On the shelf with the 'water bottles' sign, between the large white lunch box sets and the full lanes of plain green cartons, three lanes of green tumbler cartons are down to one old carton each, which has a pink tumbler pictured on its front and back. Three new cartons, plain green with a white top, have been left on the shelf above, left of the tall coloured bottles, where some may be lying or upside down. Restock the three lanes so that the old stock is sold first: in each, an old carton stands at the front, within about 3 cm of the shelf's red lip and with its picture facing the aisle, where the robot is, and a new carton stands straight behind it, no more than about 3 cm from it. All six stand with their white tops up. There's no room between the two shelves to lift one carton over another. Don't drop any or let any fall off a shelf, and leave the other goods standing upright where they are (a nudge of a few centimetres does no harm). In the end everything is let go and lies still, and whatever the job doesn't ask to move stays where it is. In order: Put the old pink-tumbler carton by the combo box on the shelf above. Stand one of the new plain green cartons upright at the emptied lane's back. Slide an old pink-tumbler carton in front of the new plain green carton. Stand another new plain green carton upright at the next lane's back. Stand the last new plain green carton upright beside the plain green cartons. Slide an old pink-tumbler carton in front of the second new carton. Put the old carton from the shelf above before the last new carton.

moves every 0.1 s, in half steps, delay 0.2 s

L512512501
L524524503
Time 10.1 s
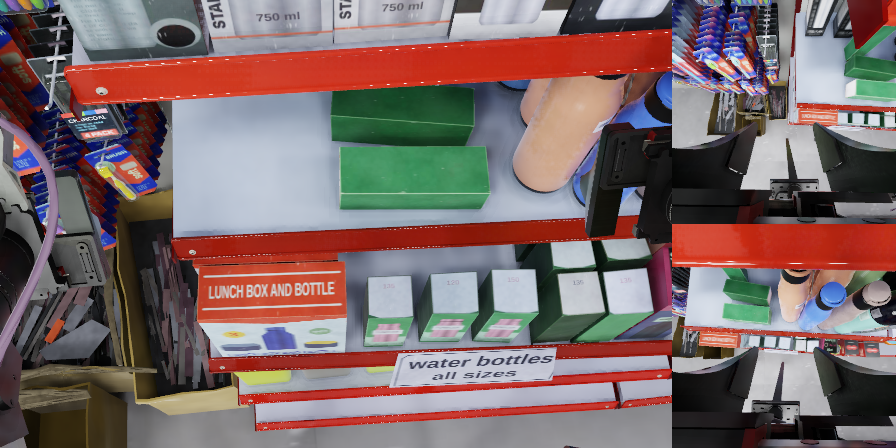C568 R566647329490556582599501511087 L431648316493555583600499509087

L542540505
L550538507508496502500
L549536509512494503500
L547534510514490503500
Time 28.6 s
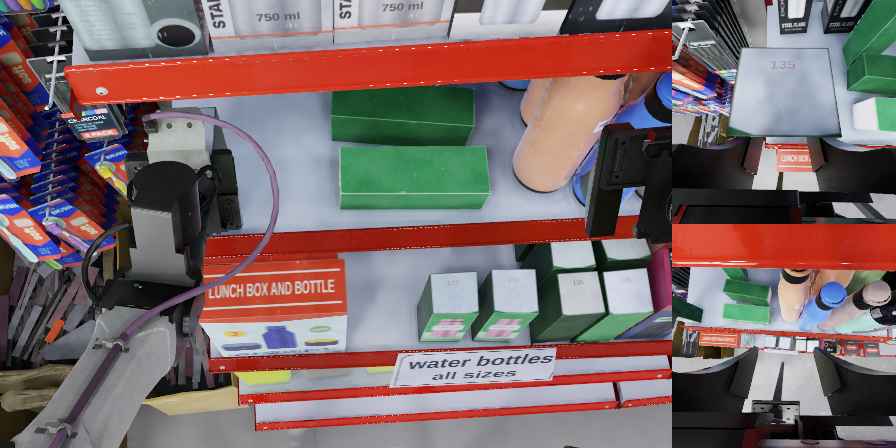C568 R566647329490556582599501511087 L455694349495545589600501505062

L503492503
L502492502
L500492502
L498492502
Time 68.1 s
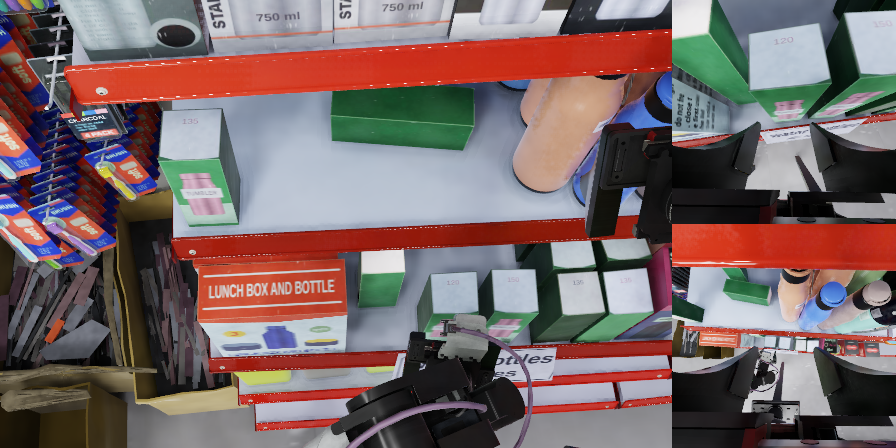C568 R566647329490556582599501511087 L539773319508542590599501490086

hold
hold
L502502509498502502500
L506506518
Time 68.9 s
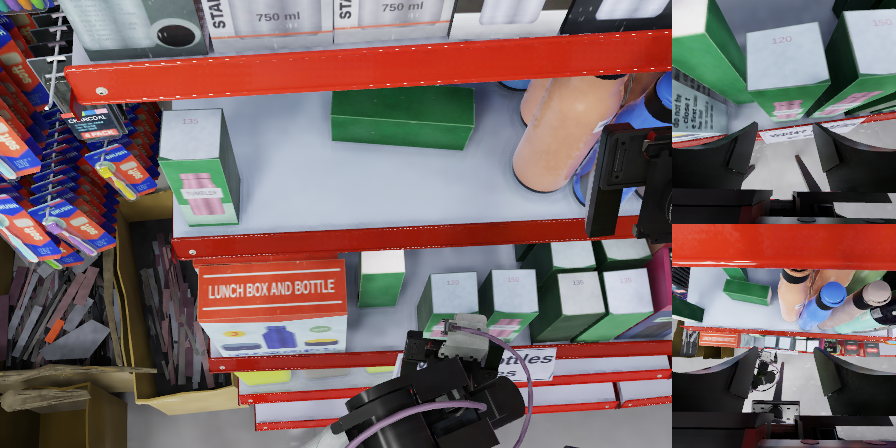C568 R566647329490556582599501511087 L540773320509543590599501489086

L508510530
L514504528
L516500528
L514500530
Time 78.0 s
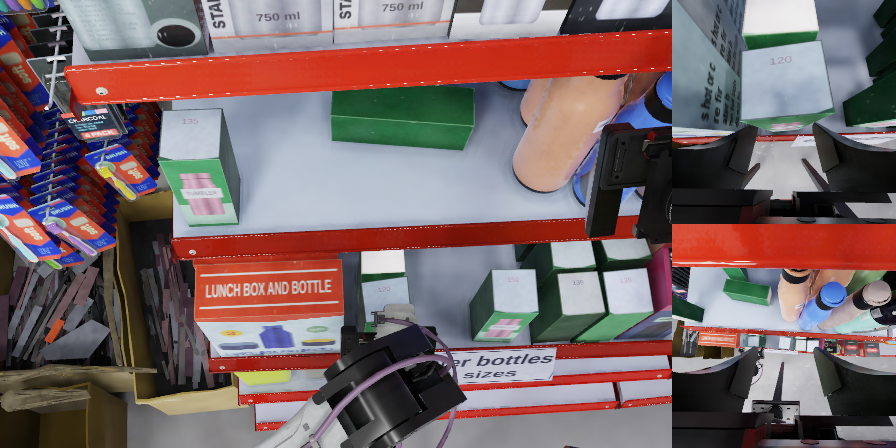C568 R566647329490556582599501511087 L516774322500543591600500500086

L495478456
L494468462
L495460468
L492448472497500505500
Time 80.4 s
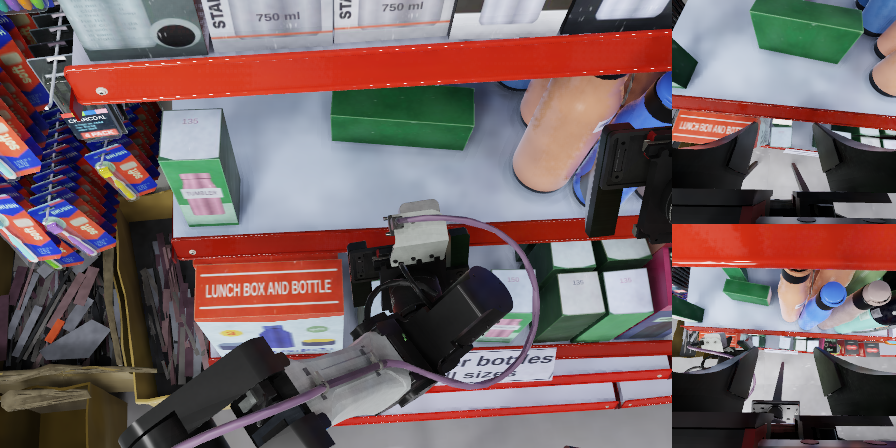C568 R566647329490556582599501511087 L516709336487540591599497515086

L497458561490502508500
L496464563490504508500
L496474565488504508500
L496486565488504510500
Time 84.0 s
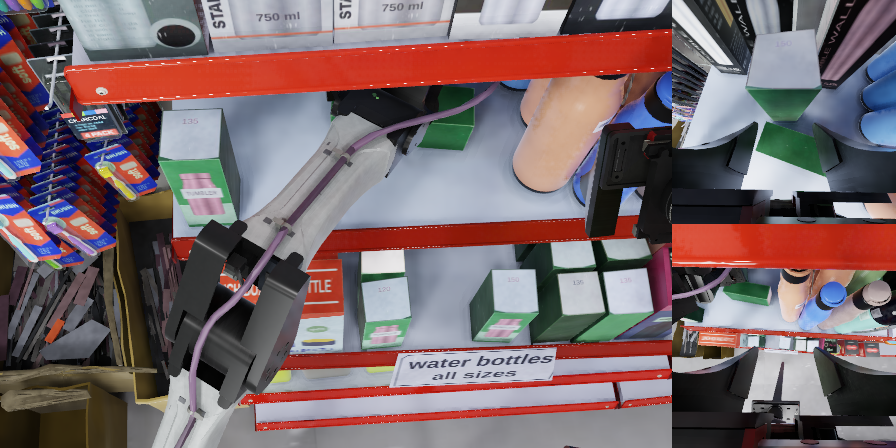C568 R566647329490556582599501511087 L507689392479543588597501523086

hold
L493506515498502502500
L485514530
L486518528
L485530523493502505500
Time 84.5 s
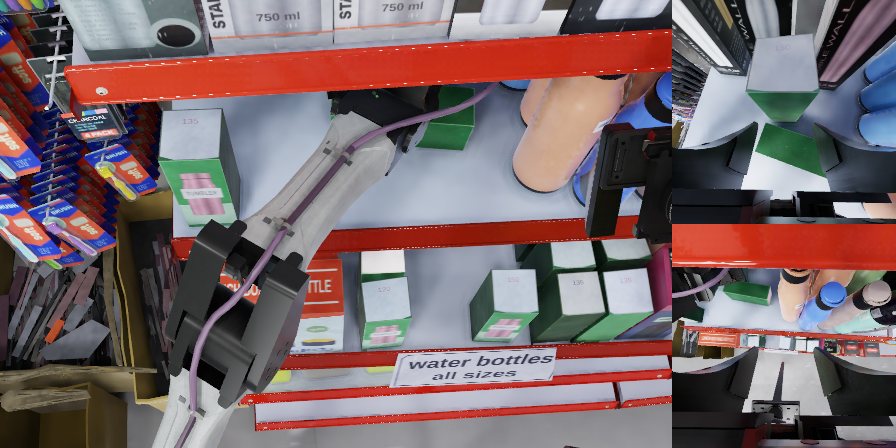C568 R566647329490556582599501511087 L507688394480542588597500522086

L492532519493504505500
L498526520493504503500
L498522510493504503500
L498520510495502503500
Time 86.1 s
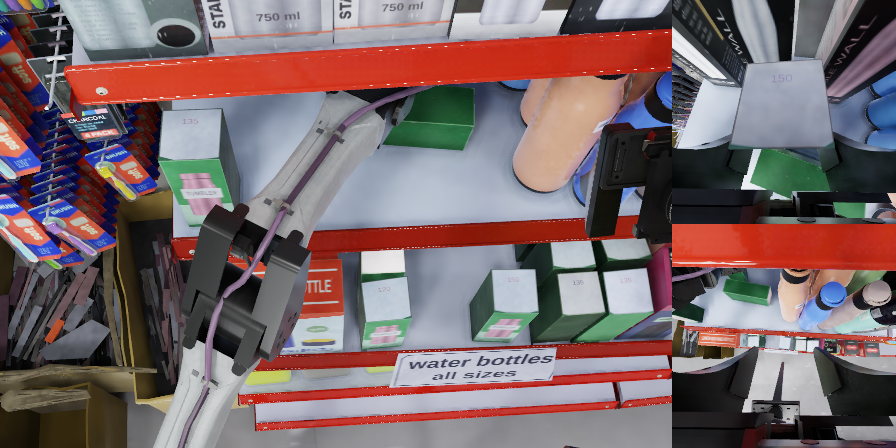C568 R566647329490556582599501511087 L504692403480542588598501522086

L497508497
hold
hold
hold
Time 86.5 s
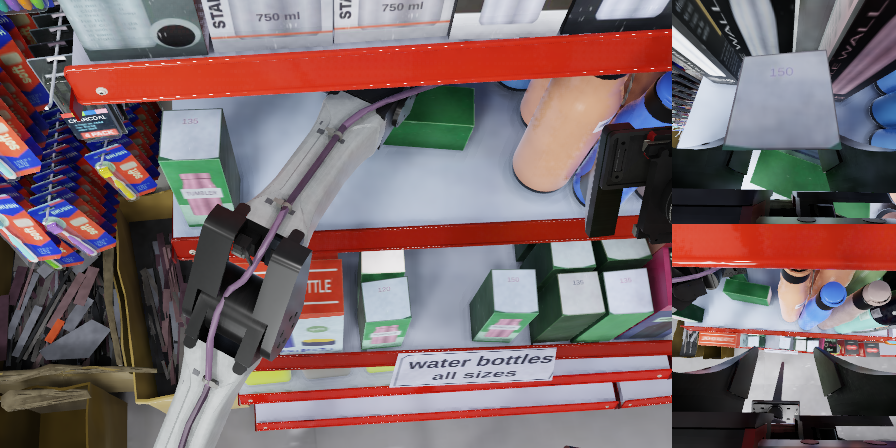C568 R566647329490556582599501511087 L504694403479543588598502522086

L498500500500498498460
L498500500500498498460
L498500500500498500460
L498500500500500498461
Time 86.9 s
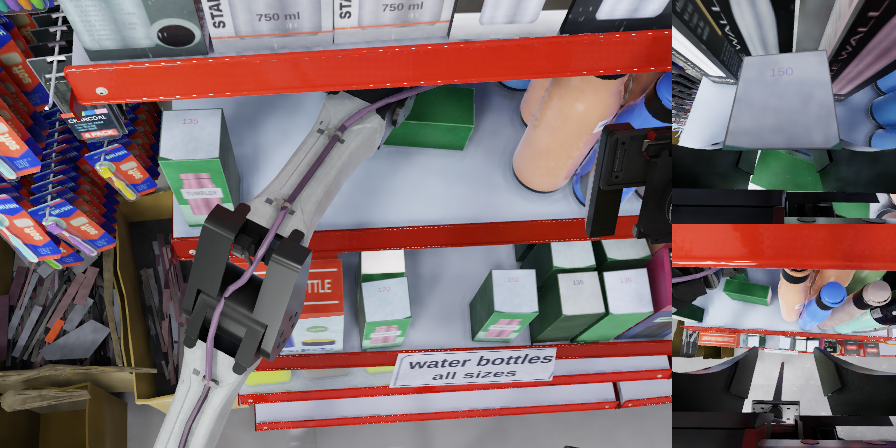C568 R566647329490556582599501511087 L504694403479543588598502522061

L498500500500500500462
L500500500500500500462
hold
L498488500
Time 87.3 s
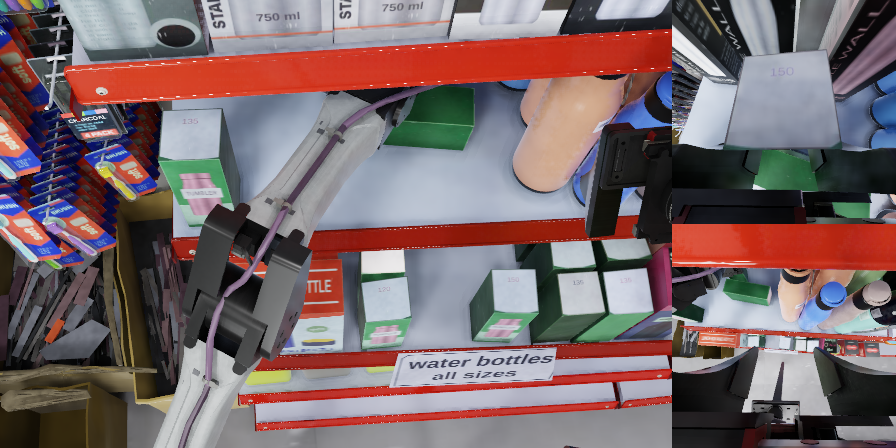C568 R566647329490556582599501511087 L504694403479543588597502522060

L498476498
L500462498
L500448500502500500490
L507436506512500503490
L515426516522500501490
L524420520534500503490
L530412521542500505490
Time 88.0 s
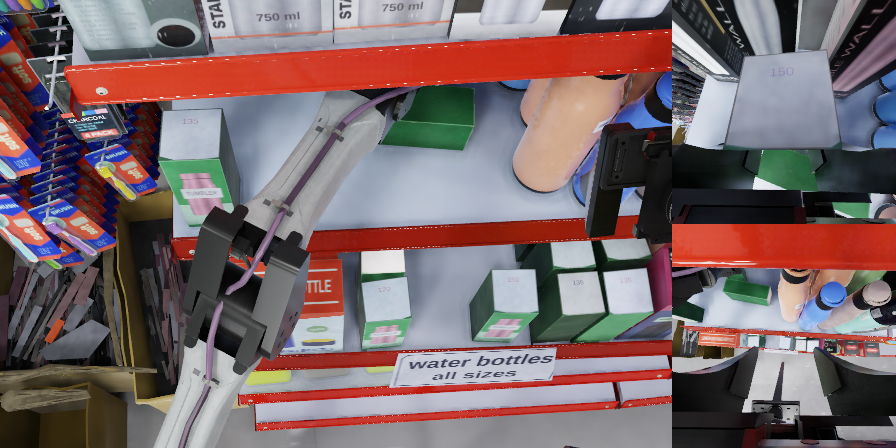C568 R566647329490556582599501511087 L503693402478546586597504522060

L535404516552500507490
L548388506557500509490
L556374490562504507490
L558366478562506506490
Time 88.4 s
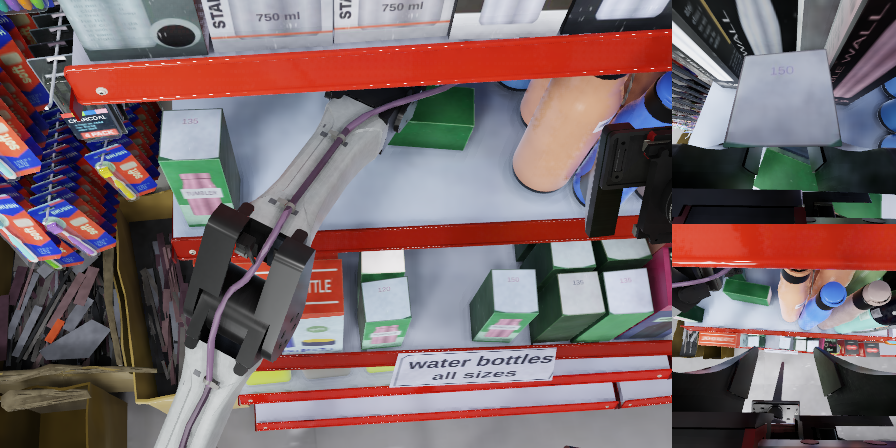C568 R566647329490556582599501511087 L503693403474534590597509525060

L558356462562508506490
L552358470551508499490
L541360482543506493490
L539348474546506494490
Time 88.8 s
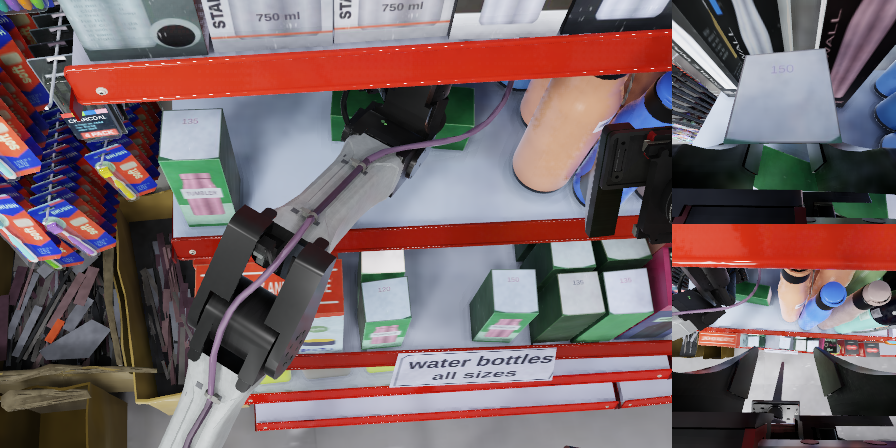C568 R566647329490556582599501511087 L508692399474518595596514523060

L525352479545504491490
L521358480539502490490
L523354489536502485490
L520356492534502485490
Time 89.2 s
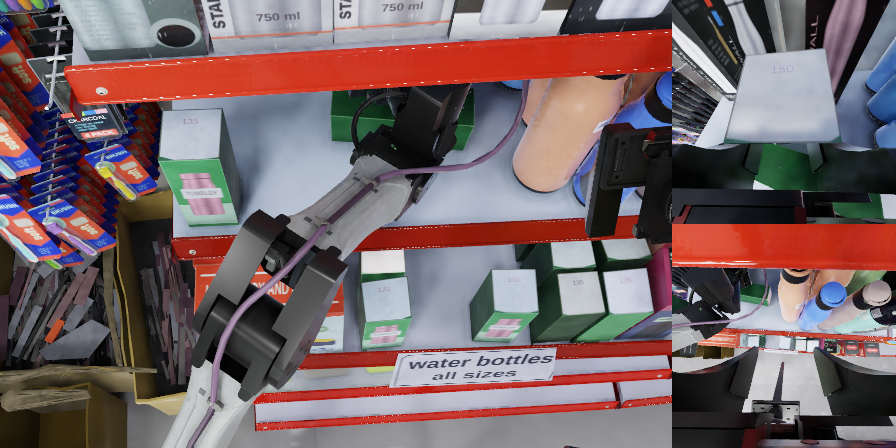C568 R566647329490556582599501511087 L511691397476512596596517522060

L528350465541504489490
L530352466539506488490
L527362471538504486490
L531366462539506488490
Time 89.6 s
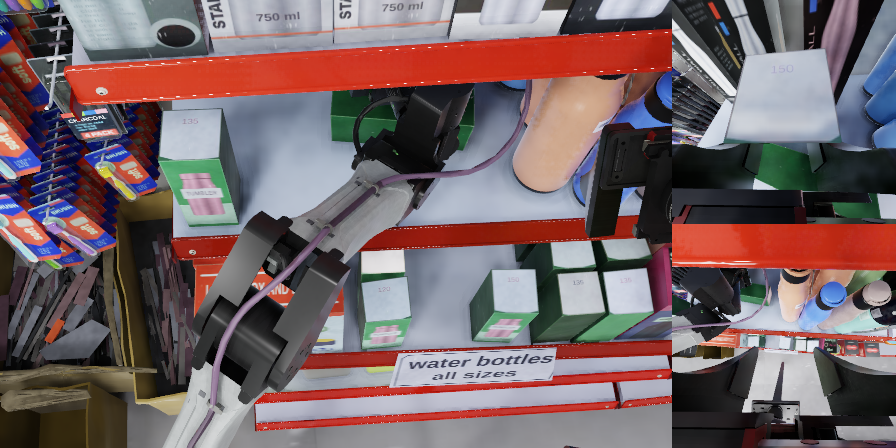C568 R566647329490556582599501511087 L512687395476507597596517522060

L526386440537506492490
L528396418536506496490
L537396408534506493490
L539396406533508491490
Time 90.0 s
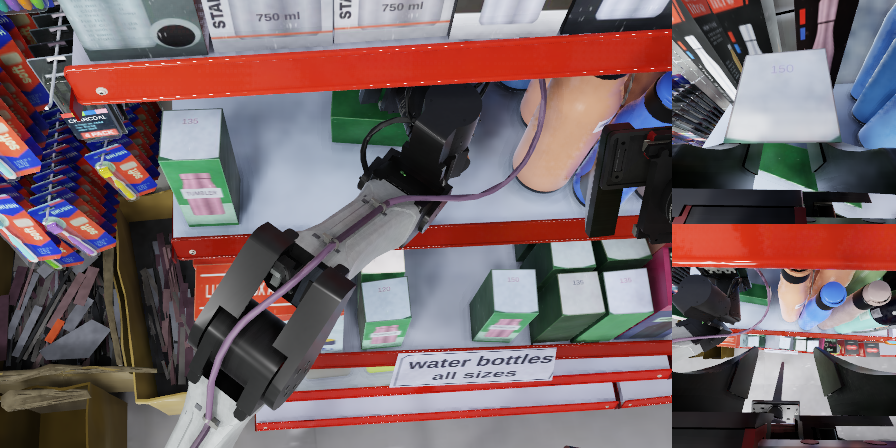C568 R566647329490556582599501511087 L514683388479499598596517521060

L535402405527508488490
L531408406523506487490
L529416406517506487490
L529426406511508486490
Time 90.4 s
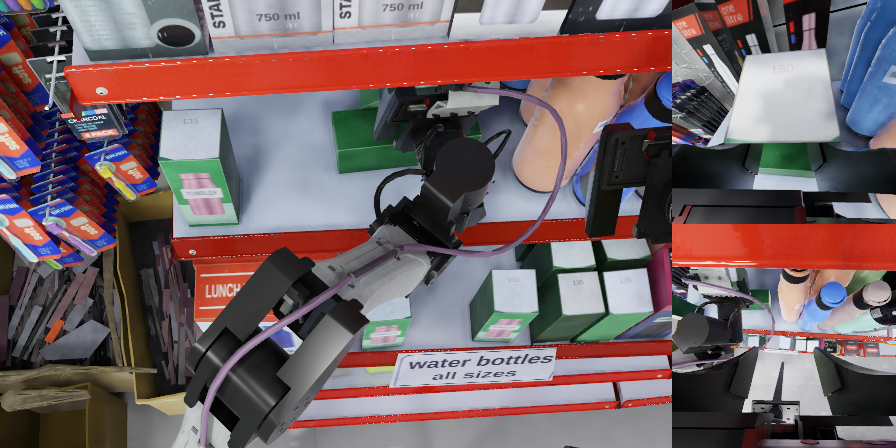C568 R566647329490556582599501511087 L519680374482494598596518519060

L529438406505508487490
L529448406501508486490
L529460406497510487490
L527472408492510488490
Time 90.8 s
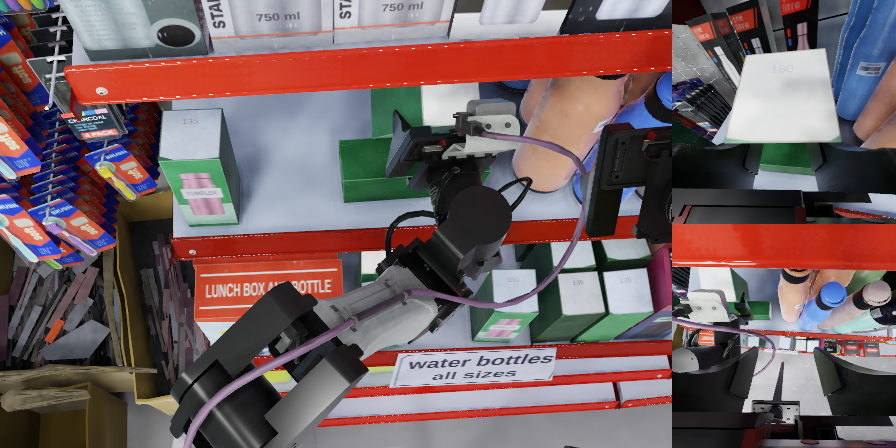C568 R566647329490556582599501511087 L523676360484494599597518517060

L522476409488508487490
L520480410486508489490
L518482408484508490490
L517486405481506492490
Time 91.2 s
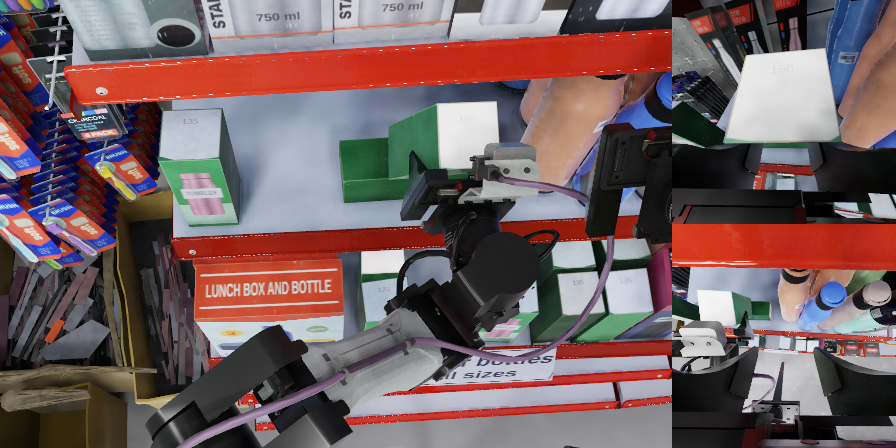C568 R566647329490556582599501511087 L527676346489501599598516511060

L515490405481506492490
L511496404481506492490
L507508411484504490490
L502520416484502488490
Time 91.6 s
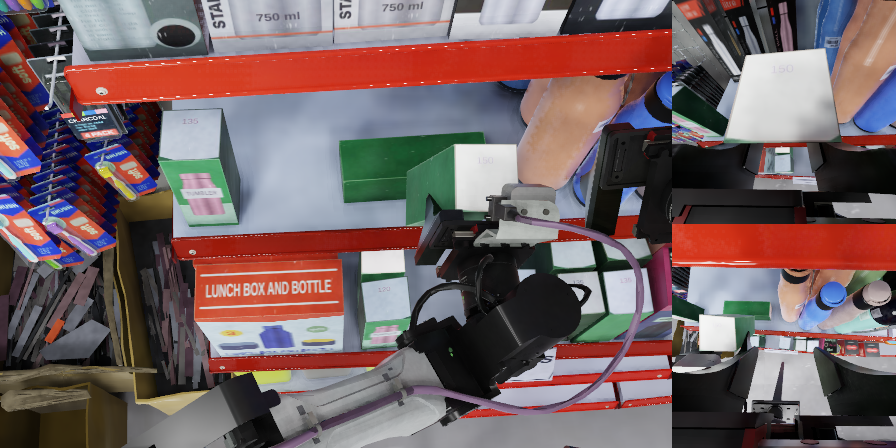C568 R566647329490556582599501511087 L531676332494511599599515504060

L499534428484500488490
L497544438486500489490
L497554456487500487490
L499562469485500486490
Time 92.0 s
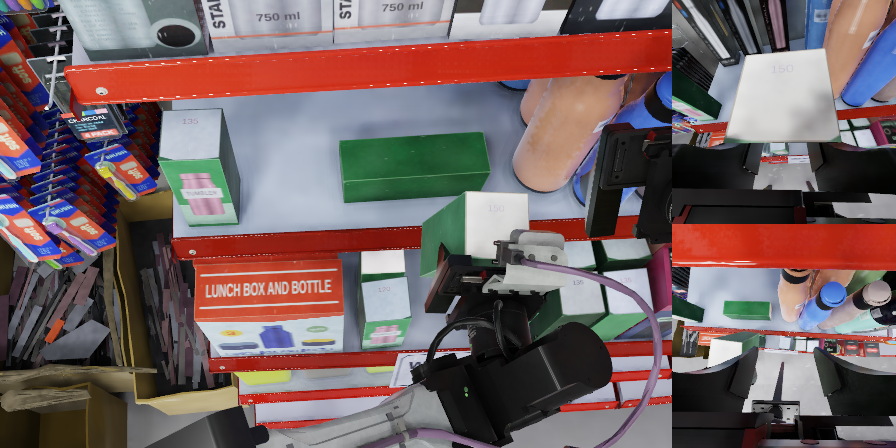C568 R566647329490556582599501511087 L534683321499521598599512499060

L505570487485500486490
L511582494482500488490
L512598501481500492490
L511606505483500494490
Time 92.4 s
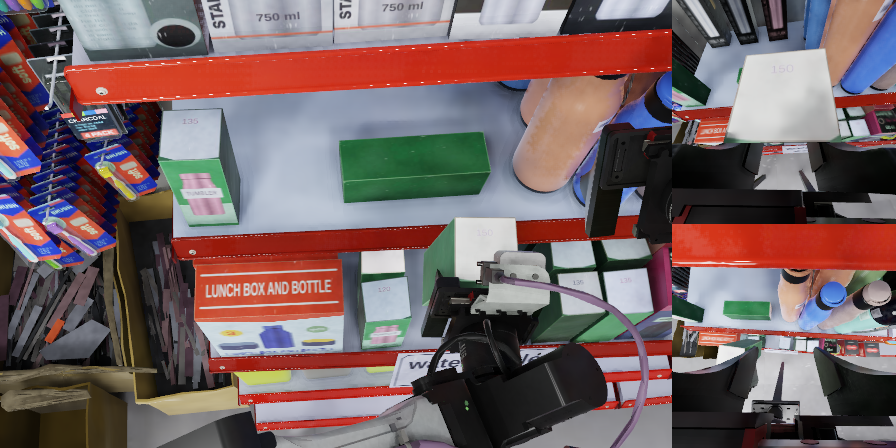C568 R566647329490556582599501511087 L535691318500527596600504498060

L510604510485498495490
L511596515487494493490
L519588516490494490490
L523582515492494488490
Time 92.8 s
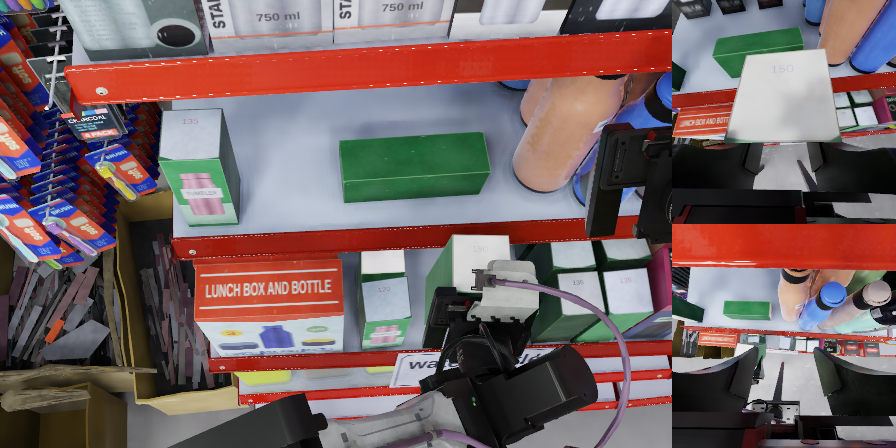C568 R566647329490556582599501511087 L536708318500537593600506497060

L529574517497494485490
L535568520499492485490
L536566522501492484490
L534566524503492486490
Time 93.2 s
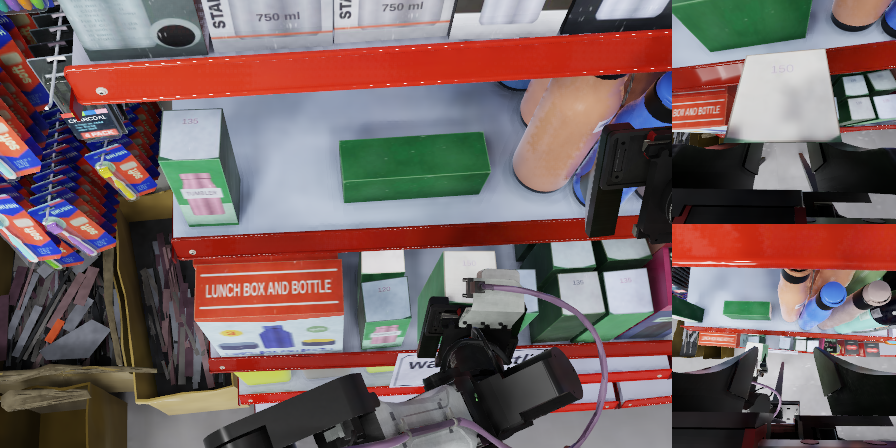C568 R566647329490556582599501511087 L536724318498543590600507498060

L527564524503492486490
L523558526505492489490
L521538525505494489490
L520528523505494489490
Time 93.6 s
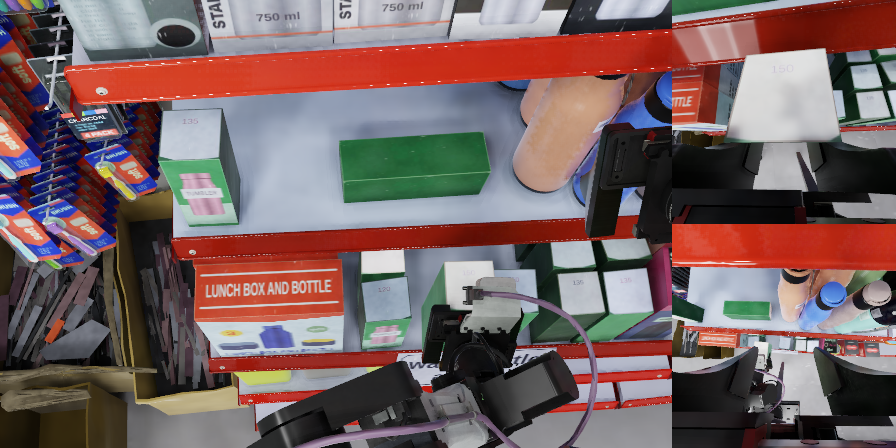C568 R566647329490556582599501511087 L538737319497545589600506500060

L518520522506494489490
L518520522506494491490
L513514517506496493490
L509512516505496495490
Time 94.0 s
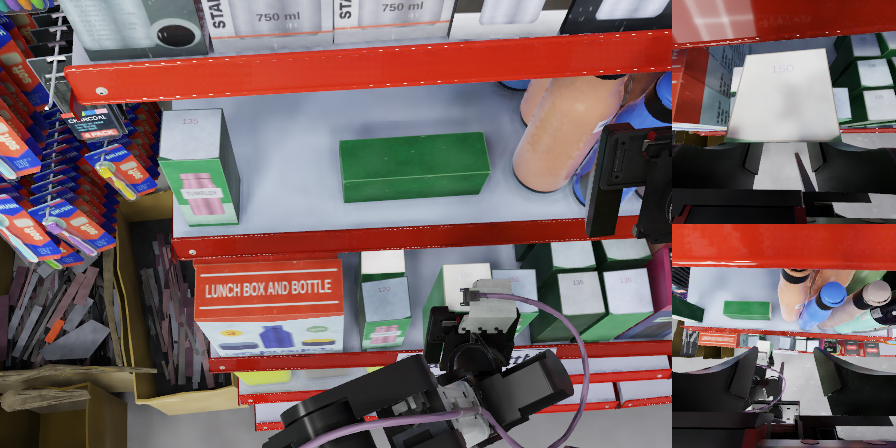C568 R566647329490556582599501511087 L540743320497544590600504501060

L509510516505496495490
L509514516505496495490
L507512514503496497490
L507512514503496497490
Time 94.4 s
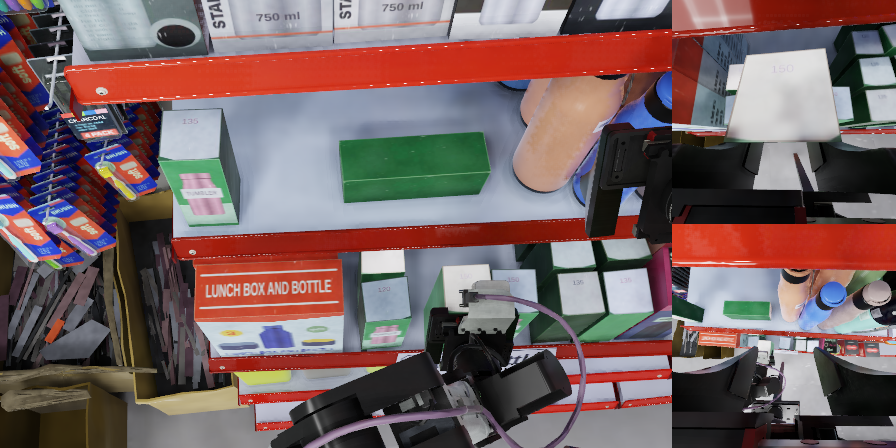C568 R566647329490556582599501511087 L540745321497544590600503502060

L507512516503496495490
L507510516505496495490
L505508513505496497490
L508502512505496497490
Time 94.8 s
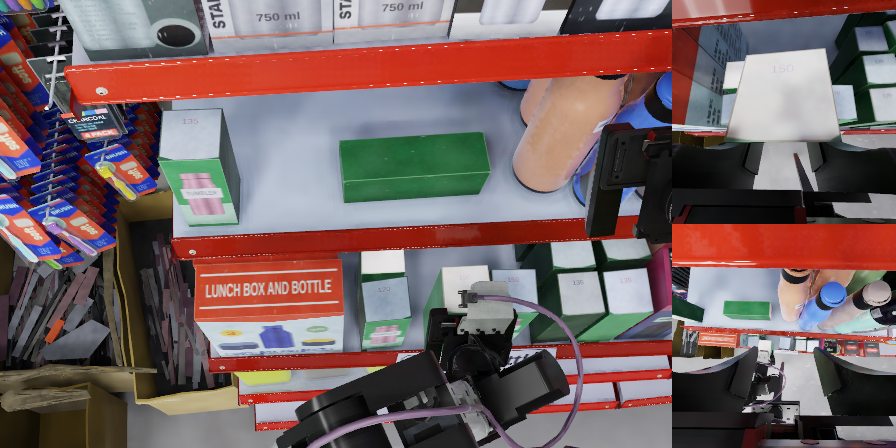C568 R566647329490556582599501511087 L540747321497545589600503502060

L508498512505498497490
L508498512505496497490
L506498511505496497490
L504498511
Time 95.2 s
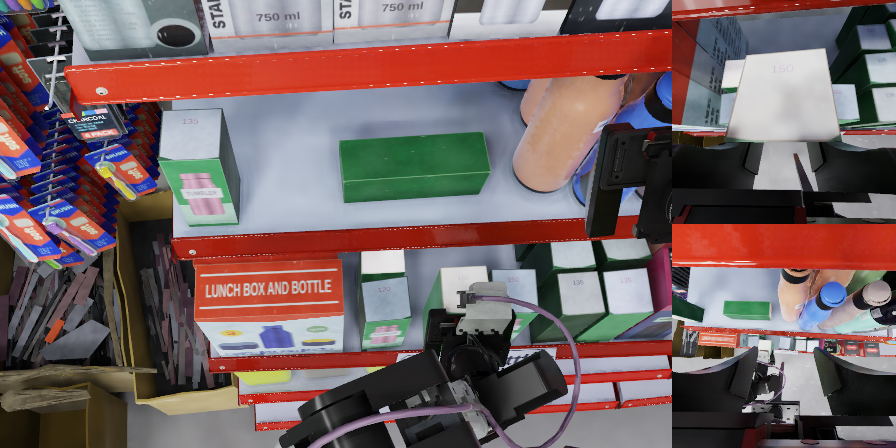C568 R566647329490556582599501511087 L540748321497544590600503502060

L498498508
L497498505
L497496503
L499496504
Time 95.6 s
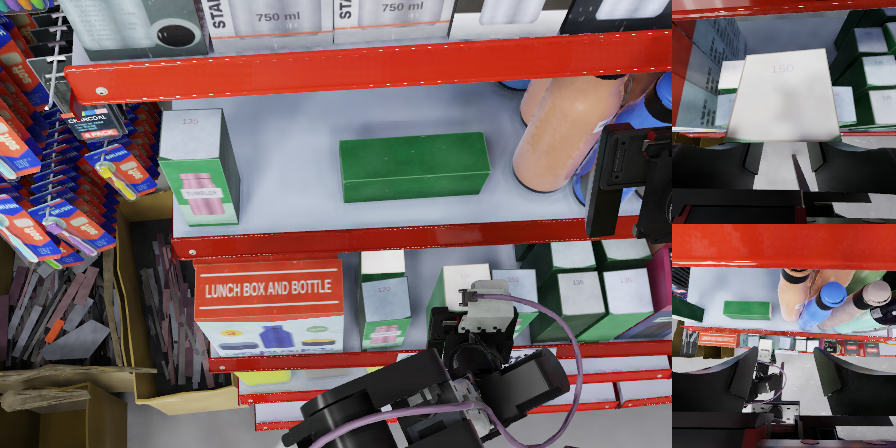C568 R566647329490556582599501511087 L541748322497544590600502502060

L500496502
hold
hold
hold
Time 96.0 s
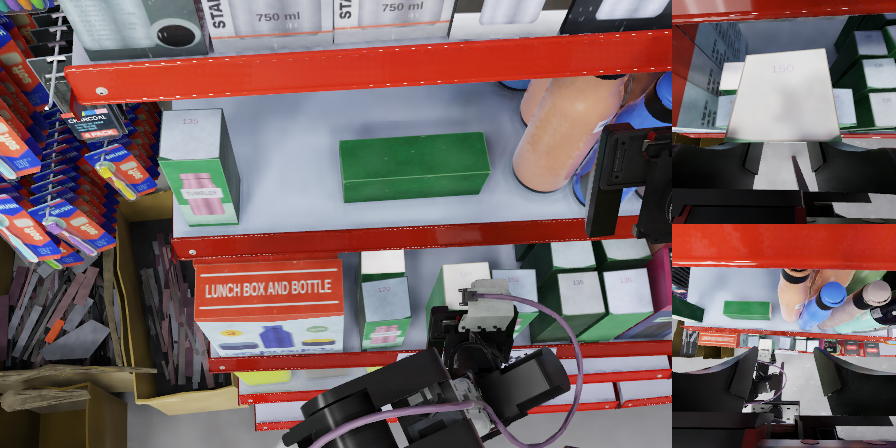C568 R566647329490556582599501511087 L541748323496543590600502503060

hold
L502514502505500497490
L505528505511500496490
L505540513511502496490
L506542520511502498490
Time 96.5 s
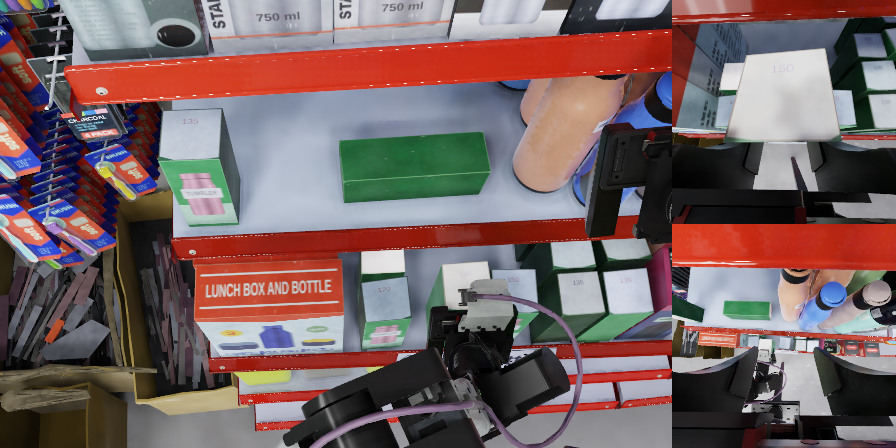C568 R566647329490556582599501511087 L541749323496541591600500504060

L510536531507504497490
L511532541507502497490
L507534541
L507540534
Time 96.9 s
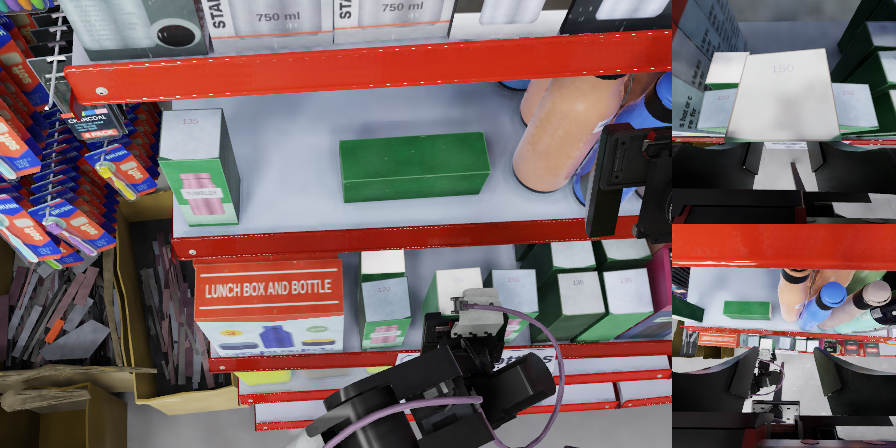C568 R566647329490556582599501511087 L540758327496538592600500505060

L505542522500506502490
L509542516498508502490
L510540510498508500490
L513536507496508499490
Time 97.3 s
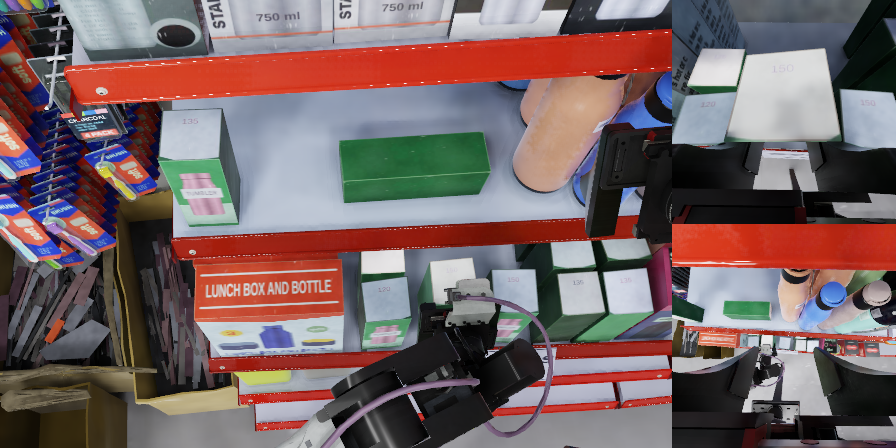C568 R566647329490556582599501511087 L539765331494536593600500507060

L514526503496508499490
L513522499496508501490
L513520499496508499490
L513522499496508501490
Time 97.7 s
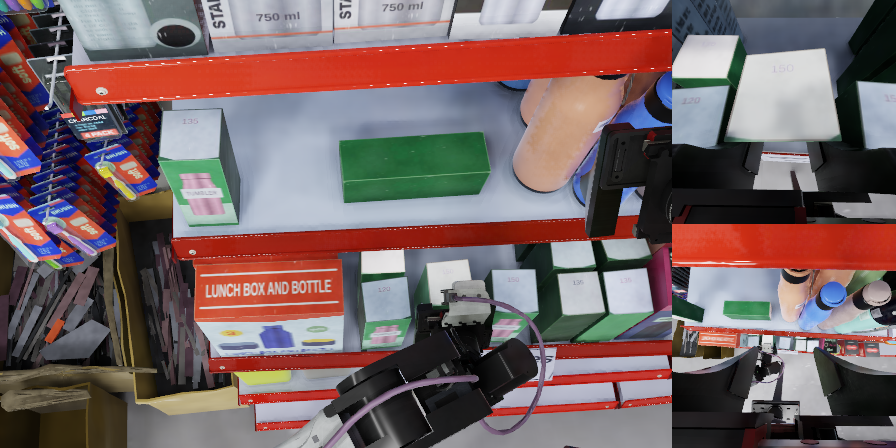C568 R566647329490556582599501511087 L539770332493536593600500507060

L509522496496508501490
L507522495493508503490
L507522495493508503490
L509520496493508503490
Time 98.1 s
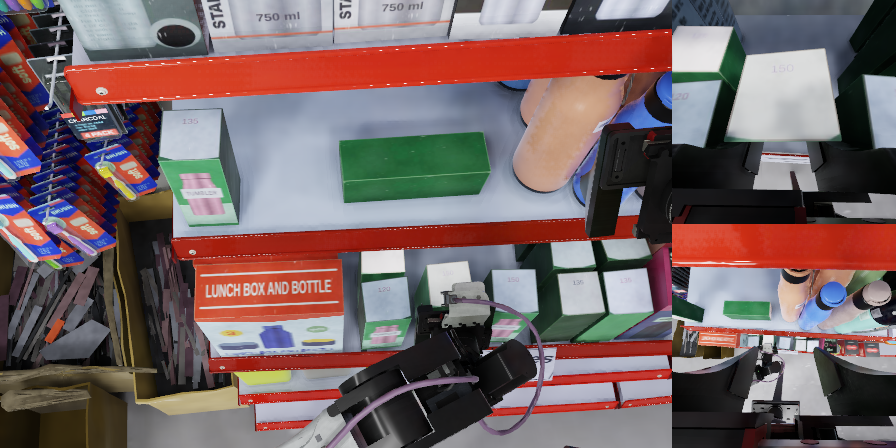C568 R566647329490556582599501511087 L539772332493536593600501507060

L507516495493508503490
L505514495493508503490
L505512495493508503490
L505512495493508503490
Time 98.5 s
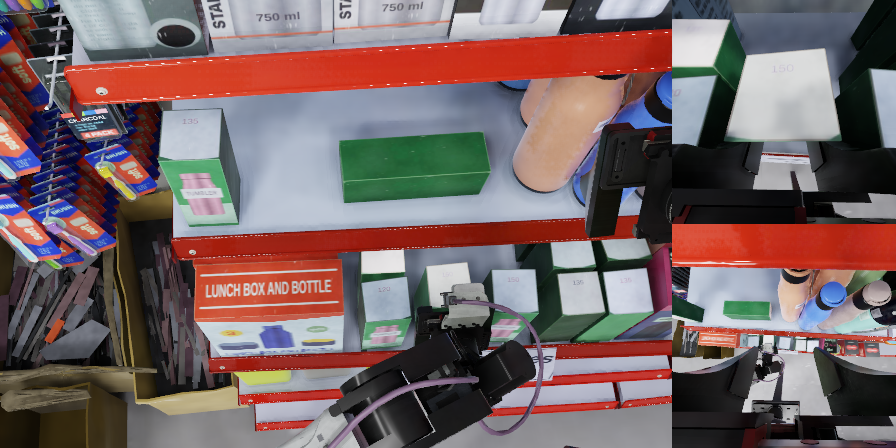C568 R566647329490556582599501511087 L539774333493536593600501507060

L505512495493508503490
L505512495493508503490
L505510495495508503490
L503506497498506502490
L500504498
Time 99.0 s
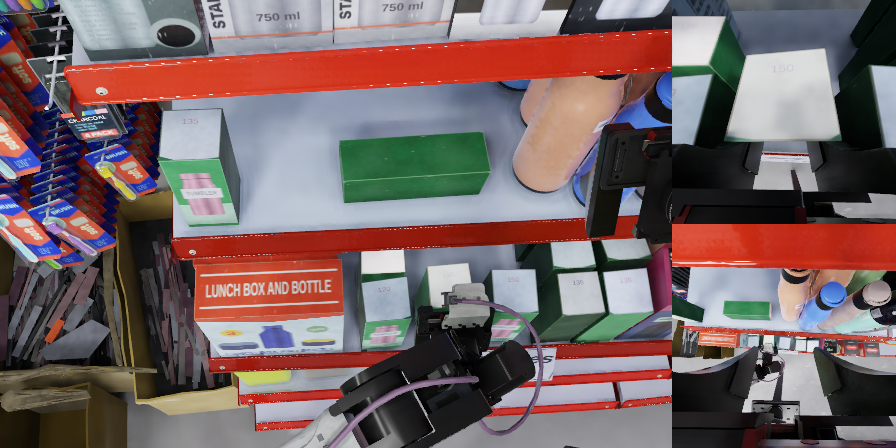C568 R566647329490556582599501511087 L540774332495537593600501505060

hold
hold
hold
L497500497
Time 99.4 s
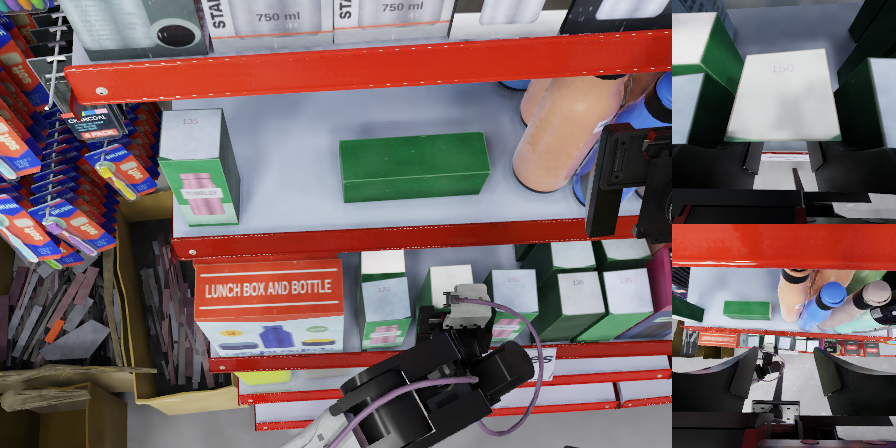C568 R566647329490556582599501511087 L540775332497538592600502503060

L495502497
L495502497
L495502497
L497502497
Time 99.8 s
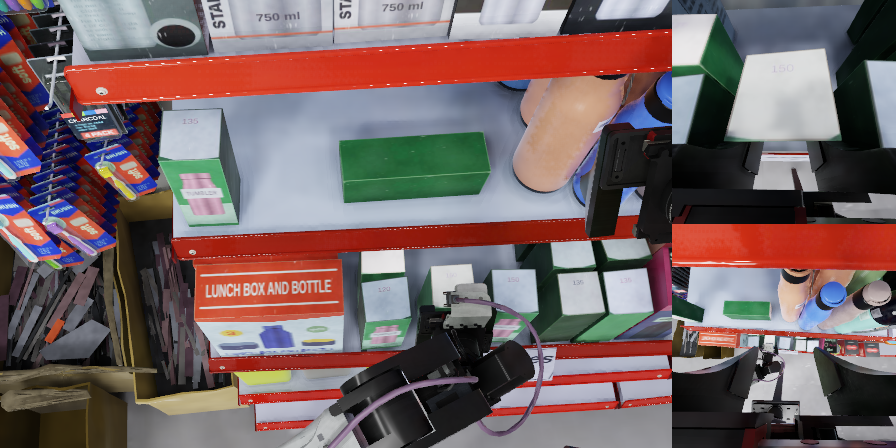C568 R566647329490556582599501511087 L540775332497538593600501503060

hold
hold
hold
L498500500500500500523
L498500500500500500523
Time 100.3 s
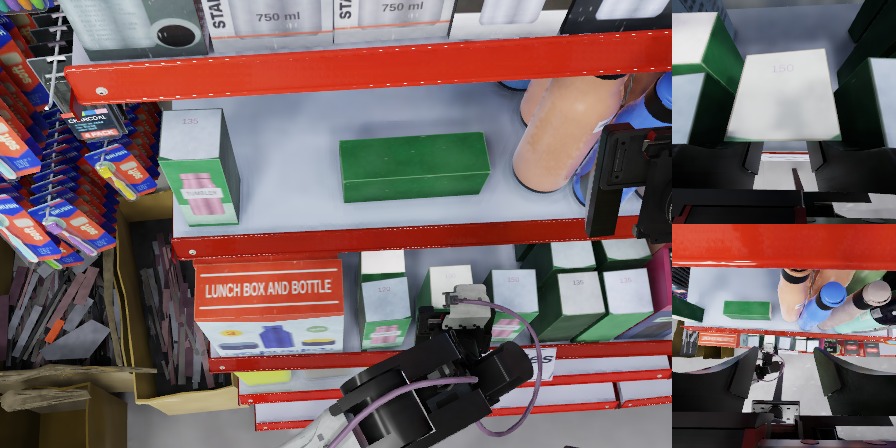C568 R566647329490556582599501511087 L540775332497538592600501503060

L500500500500500500520
L498502498
L497504497
L497504497
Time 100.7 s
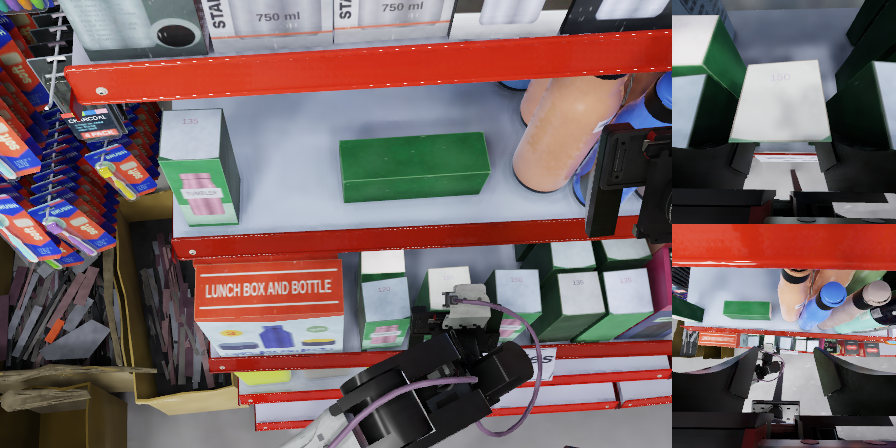C568 R566647329490556582599501511087 L540774332497537593600500503081

L497504497
L498504489
L500504482
L500504473
L499504469
L504504462
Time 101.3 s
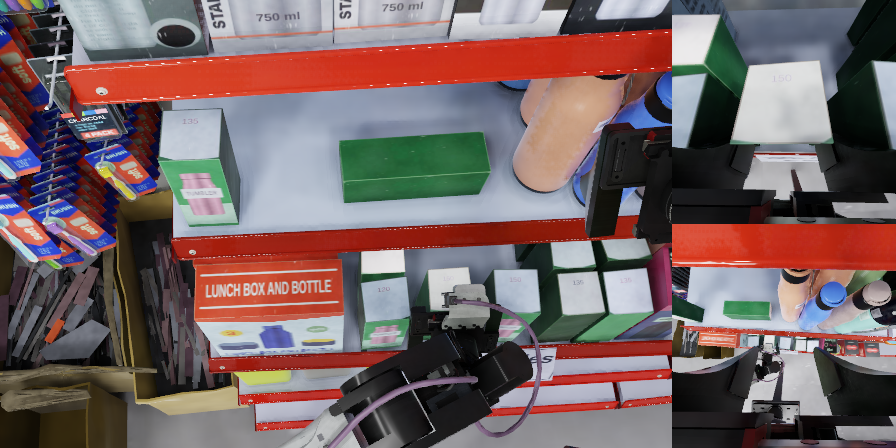C568 R566647329490556582599501511087 L540775332496537593600500504081

L509504459
L509504459
L505504460
L505514466500502500500
